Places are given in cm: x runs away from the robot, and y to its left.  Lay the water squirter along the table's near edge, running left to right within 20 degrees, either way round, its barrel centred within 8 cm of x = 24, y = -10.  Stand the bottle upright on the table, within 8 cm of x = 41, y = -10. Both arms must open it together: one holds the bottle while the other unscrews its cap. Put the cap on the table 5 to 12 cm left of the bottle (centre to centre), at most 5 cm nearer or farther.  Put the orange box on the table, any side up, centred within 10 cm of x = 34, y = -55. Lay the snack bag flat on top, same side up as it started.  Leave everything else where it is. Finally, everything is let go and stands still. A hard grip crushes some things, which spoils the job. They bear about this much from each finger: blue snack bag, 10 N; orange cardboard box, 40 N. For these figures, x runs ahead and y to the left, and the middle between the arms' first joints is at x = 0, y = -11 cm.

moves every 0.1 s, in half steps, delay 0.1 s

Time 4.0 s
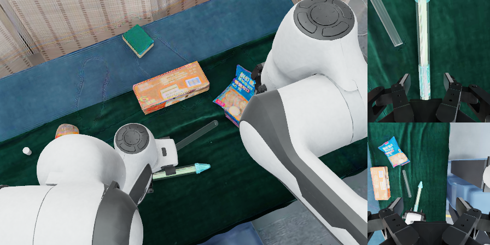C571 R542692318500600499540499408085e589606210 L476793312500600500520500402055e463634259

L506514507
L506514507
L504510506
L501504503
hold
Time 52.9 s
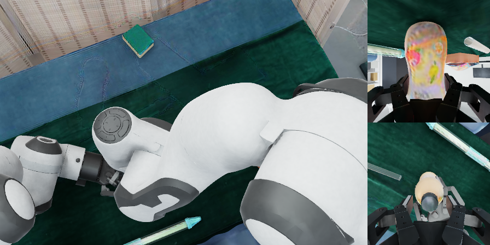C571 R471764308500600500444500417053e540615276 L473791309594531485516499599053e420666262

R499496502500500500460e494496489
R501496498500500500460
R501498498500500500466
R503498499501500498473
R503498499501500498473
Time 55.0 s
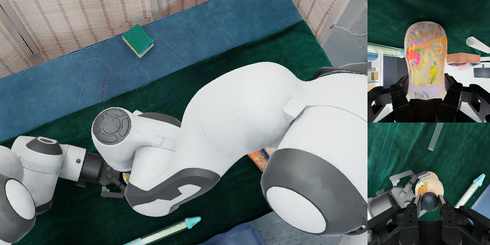C571 R471762308501600501587500451027e546616283 L473791308594530484517500599053e420666262

R497504501497394501490 L496504505
R497502501497404501490 L496504505
R497502501497414501490e512508517 L496504505
R499492502498454499490e506498501 L496504505
R500482500500490500490 L496502505
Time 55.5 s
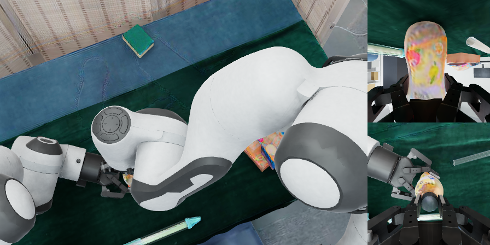C571 R471761308500600500594500534027e551617288 L473791308594530484517500599053e420666262

R500466500 L496504505
R498456499 L498502505
R496462498 L498502505
R496472498 L498502505
R497490497 L498502505
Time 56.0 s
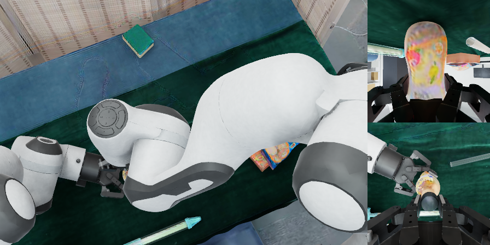C571 R471752309501600501593499536027e553613283 L473792308594530484517500599053e420666262

R496498498 L498502505
R496502498 L498502505
R495502498 L498502505
R495502498 L498502505
R496502500 L498502505
L498502505
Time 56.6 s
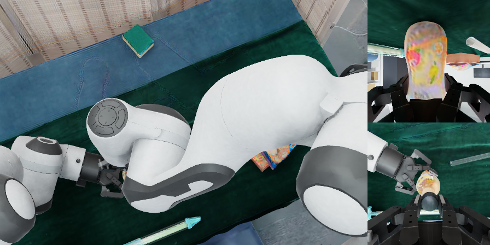C571 R471752308501600500593499536027e554612282 L473791308594530484517500599053e420666262

L498502505
L498502505
L498502505
L498504505
L498502505
L498502505
R491502496498486499490 L496502505500498500532
R480504491499474497490 L496502505500498500532
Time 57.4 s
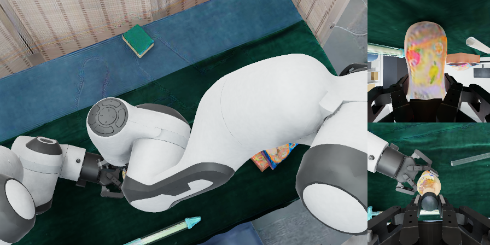C571 R471752308500600500593500537027e554613283 L473791308594530484516500599053e420667262

R473504488498466495490 L491502505500500500532
R471504487500462496490 L493492506501500498524
R473504488498462495490 L466484511500500500516
R473504488498462495490 L442480511500500500507
R473504488498460495490 L426474513
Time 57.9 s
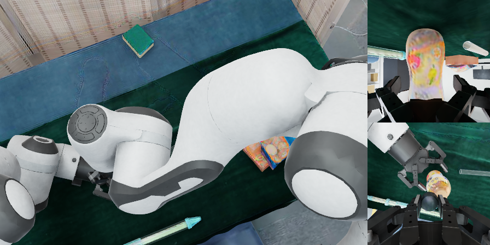C571 R464753305503600499576498565027e551616287 L468792309594532485516500599085e419667261

R471502487499460497490 L431476512500500500500
R474506486498462495490 L439480514500500504500
R473504488498462495490 L441480515501500507500
R470504489498460495490 L437476513500500509500
R470504489500460496490 L434476510500500509500
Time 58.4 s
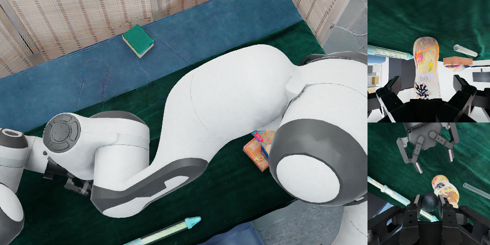C571 R457755301507600500547497588027e546622291 L450788312592536485516500599085e416666259

R475508488500462496490 L436478510502500510500
R476512489498464495490 L437478513502500510500
R482524492498466495490 L437478513500500509500
R486532496500466496490 L436478510500500509500
R490548498499466497490 L435478512501498507500
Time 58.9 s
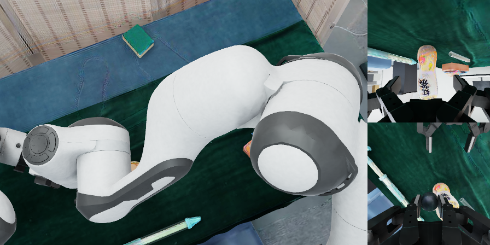C571 R450760298511599502511497599027e540629295 L431784315587547485517500599085e414663257

R496554500499468497490 L435478512501498507500
R498564504499472497490e470538513 L436478510500500509500
R500570504499472497490 L436480510502500510500
R501572503499472497490 L437480513502500510500
R500572504499472497490 L435478512500500509500
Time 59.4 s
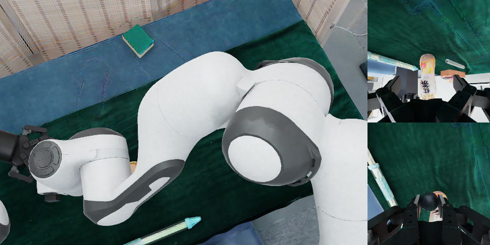C571 R451776298513599504484499599027e534639299 L414780318582555487516500599085e411663255

R501570507501472498490 L435478512500500509500
R500568504501472498490 L437480513501500507500
R500568504501472498490 L449486510501500507500
R502570505499476497490 L462486507
R505570509498484499490 L487492505
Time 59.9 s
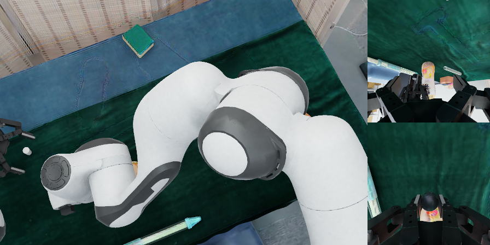C571 R452793299514599506462500592027e529650302 L400776320578561487516500599085e409665254

R507570508500492500490 L497494503
R507558508
R506548507 L501496503
R500530504 L502494501
R498522504 L502496501
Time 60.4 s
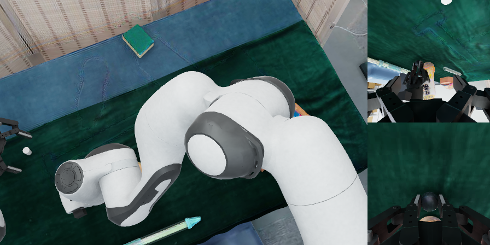C571 R454808300514599506457500590027e525661304 L398776321578561487517500599085e409666254

R497508501500500500523 L502496501
R497500501500500500523e493494492 L501496503
R497496501500500500523e494492493
R499494502502500501516
R496464500500500500507
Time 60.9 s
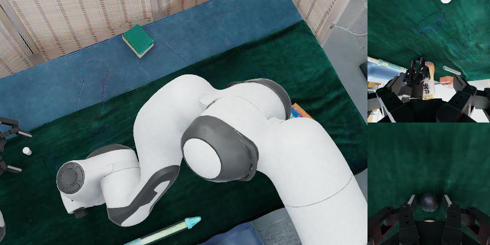C571 R454810300514599506456500590047e524662303 L399775321578561487516500599085e409666254

R493436497
R493430497
R496432494
R495438491
R494430495
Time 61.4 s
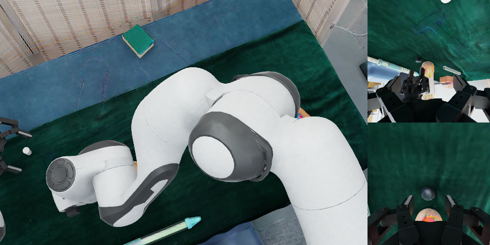C571 R452797299514599507456500590050e527653302 L399775321578561487516500599085e409666254

R494424495
R494428493
R496432494
R496430494
R494428493e515452476
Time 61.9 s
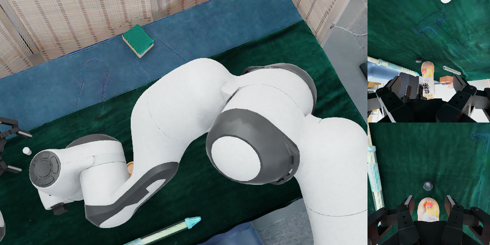C571 R449778298514599507457500590050e531641299 L399775321578561487516500599085e409666254

R494430493e513452475
R496438494
R499454493
R500464496
R499466497
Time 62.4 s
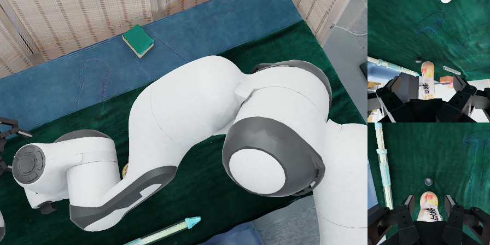C571 R447765297514599507457500590050e534633295 L399775321578561487516500599085e409666254

R500472496
R502478496
R503488499
R503488499
R502484496
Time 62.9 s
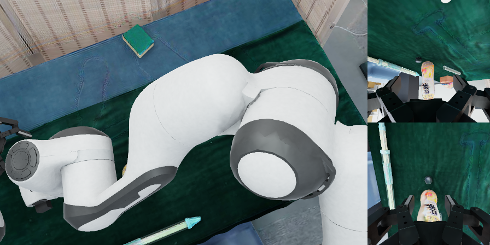C571 R446760297514599506457500590050e536631294 L399775321578561487516500599085e409666254

R502480496
R501480498
R503486497
R503492497
R503496499
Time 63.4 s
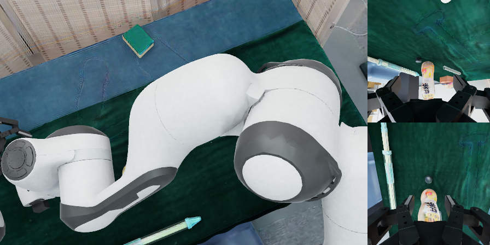C571 R446757297514599506457500590050e536629293 L399775321578561487516500599085e409666254

hold
hold
hold
hold
hold
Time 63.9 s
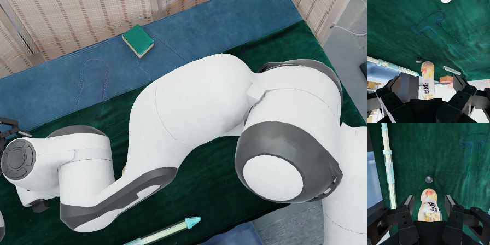C571 R446756297514599506457500590050e537629293 L399775321578561487516500599085e409666254

hold
hold
hold
hold
hold
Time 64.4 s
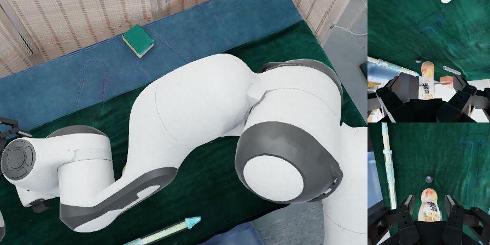C571 R446756297514599506457500590050e537629293 L399775321578561487516500599085e409666254

hold
hold
hold
hold
hold
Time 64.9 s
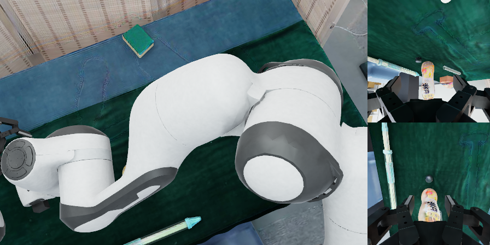C571 R446756297514599506457500590050e537629293 L399775321578561487516500599085e409666254

done
